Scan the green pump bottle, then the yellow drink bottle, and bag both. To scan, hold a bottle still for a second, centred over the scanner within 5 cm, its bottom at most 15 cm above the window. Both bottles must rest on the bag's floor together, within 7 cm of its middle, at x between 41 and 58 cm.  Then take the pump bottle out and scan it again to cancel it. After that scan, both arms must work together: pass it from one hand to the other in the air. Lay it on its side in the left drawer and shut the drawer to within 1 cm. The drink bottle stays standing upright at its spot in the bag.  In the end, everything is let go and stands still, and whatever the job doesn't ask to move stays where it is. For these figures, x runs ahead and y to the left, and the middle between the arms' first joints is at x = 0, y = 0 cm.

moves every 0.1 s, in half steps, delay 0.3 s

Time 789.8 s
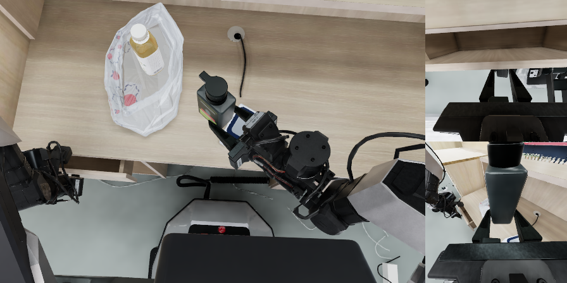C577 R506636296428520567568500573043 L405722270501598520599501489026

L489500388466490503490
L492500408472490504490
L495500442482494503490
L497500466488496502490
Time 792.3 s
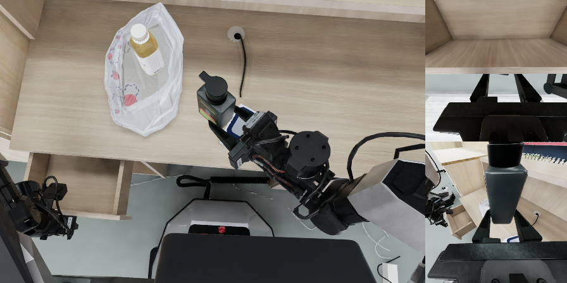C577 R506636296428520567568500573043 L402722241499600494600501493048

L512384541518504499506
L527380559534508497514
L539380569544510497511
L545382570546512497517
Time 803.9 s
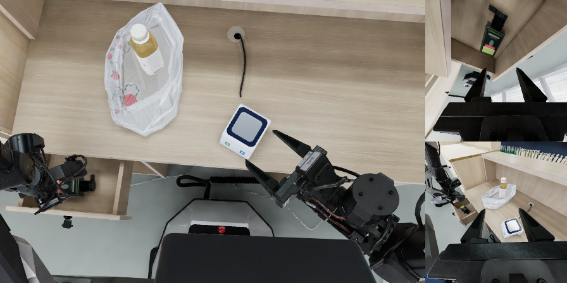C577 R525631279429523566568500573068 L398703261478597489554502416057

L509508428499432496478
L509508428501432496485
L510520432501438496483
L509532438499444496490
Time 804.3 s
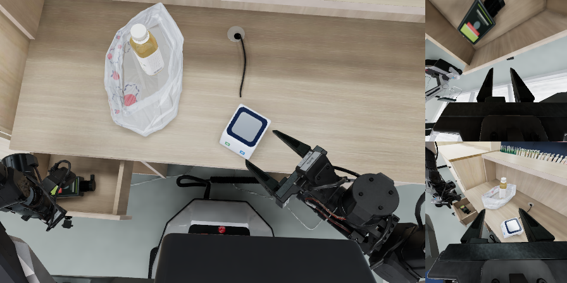C577 R525631279429523566568500573068 L400705248488598483587503451029

L507556456497466496495
L504574471496486499500
L505568483
L506554489
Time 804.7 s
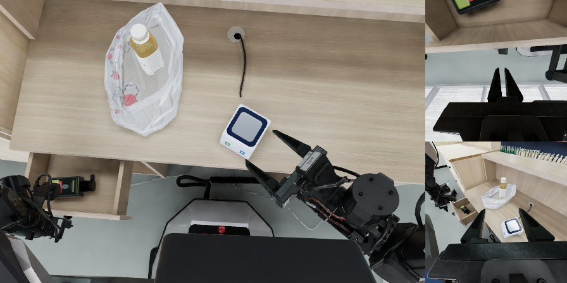C577 R525631279429523566568500573068 L401708238496598483599502487008

L502530500
L500512502
hold
hold
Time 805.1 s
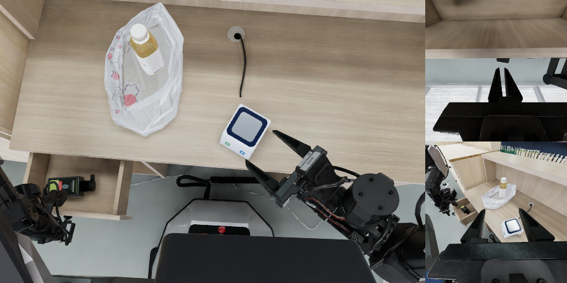C577 R525631279429523566568500573068 L402721234498598480600500493006

hold
L501502532512500500500
L502502564522500499500
L504500594532502497500
L506500614538502498500
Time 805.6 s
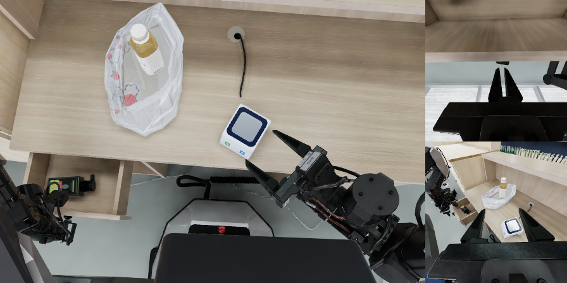C577 R525631279429523566568500573068 L403721235499598481600500493006

L505500637546504499500
L504500641548504499500
L502498631542504500500
L501496623535504501500
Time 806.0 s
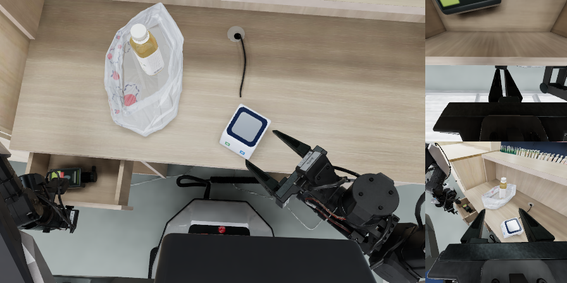C577 R525631279429523566568500573068 L404722247500600495600500495006

L501496609527504502500
L501494599524502500500
L500494581518502501500
L500492565512502502500
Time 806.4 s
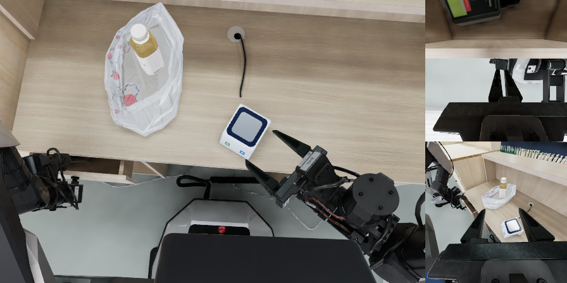C577 R525631279429523566568500573068 L405722268501599516600499494006

L499492557508502501500
L498492555508502501500
L499492543508502501500
L497492533509502503500
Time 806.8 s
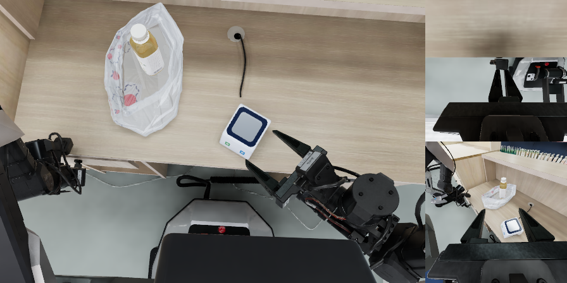C577 R525631279429523566568500573068 L406723279502598522600500494006

L497492521507502503500
L497492517506500501500
L497492517506500501500
L497492517506500501500
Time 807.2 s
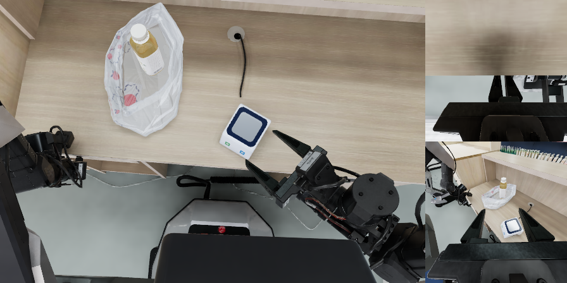C577 R525631279429523566568500573068 L406722283502597523600499494006

L497494517506500501500
L498494514
L498496510
L499496508
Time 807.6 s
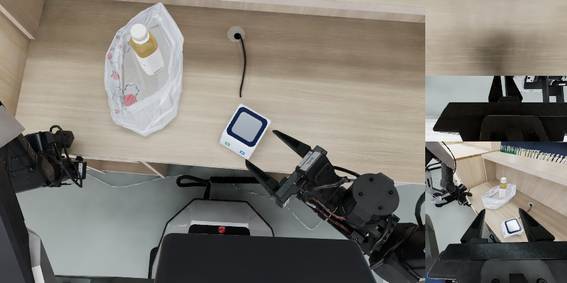C577 R525631279429523566568500573068 L406722283502597523600500494006

L499496508
L499496508
L499496508
L499498508
L499498508
L499498508
L499498508
L499498506
L499498506
L499498508
L498470490506502501518
L496444474510502500518
L494426458510500498529
L498436419497496496520
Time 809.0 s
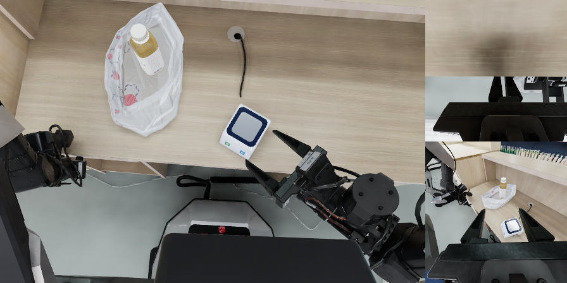C577 R525631279429523566568500573068 L406721283501597525600500494009

L503462415489496496519
L505476428487496496509
L508498444487496496505
L509512454485496496500
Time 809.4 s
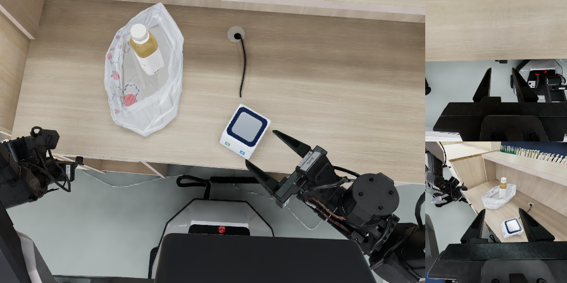C577 R525631279429523566568500573068 L404707284501592539600502492041

L509520456483498495500
L509522456481498495500
L510522458483498495500
L510522458483496495500
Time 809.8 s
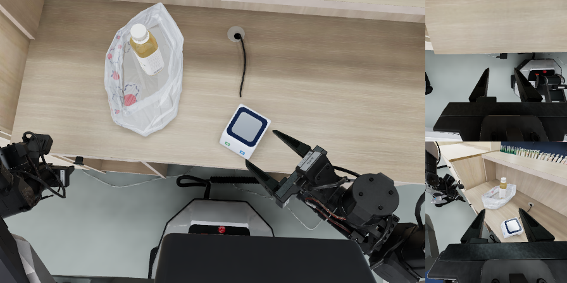C577 R525631279429523566568500573068 L404701281500591542600504492050

L505516469487498496500
L503508481491498497500
L500504490
L501502496
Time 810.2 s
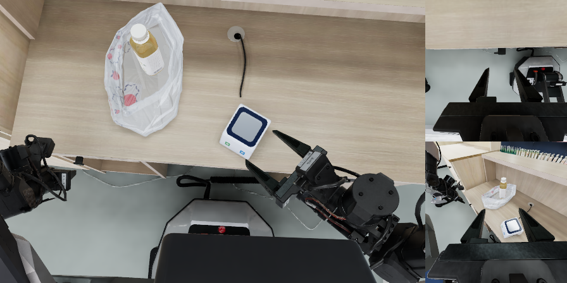C577 R525631279429523566568500573068 L405703278501592538600502493050

hold
hold
hold
hold
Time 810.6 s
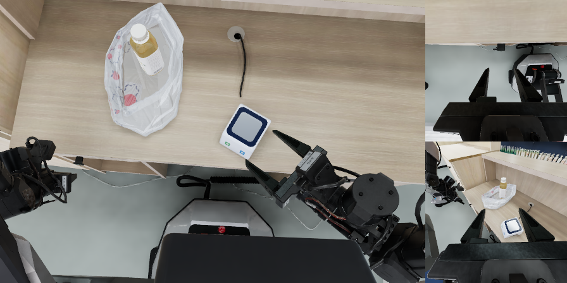C577 R525631279429523566568500573068 L405704275502594535600500493050

hold
hold
hold
hold
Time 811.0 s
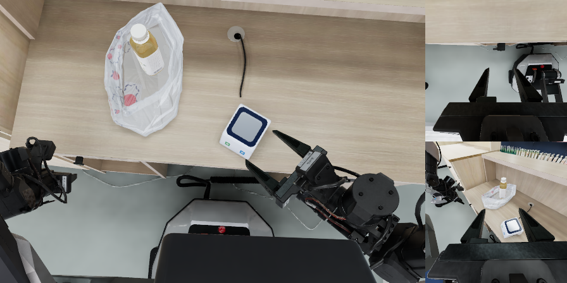C577 R525631279429523566568500573068 L405704275502594535600500493050

hold
hold
hold
hold
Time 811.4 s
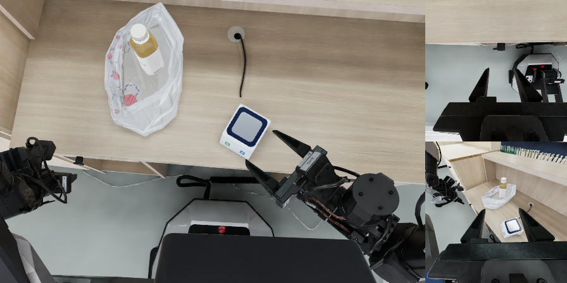C577 R525631279429523566568500573068 L405704275502594535600500493050

hold
hold
hold
hold
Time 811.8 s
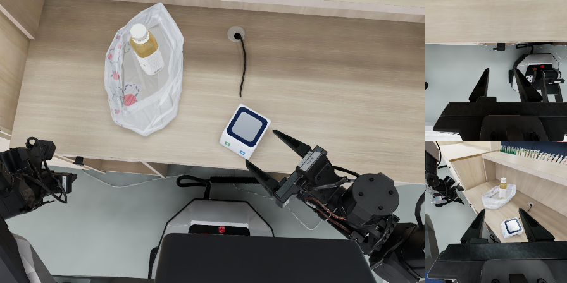C577 R525631279429523566568500573068 L405704275502594535600500493050

done
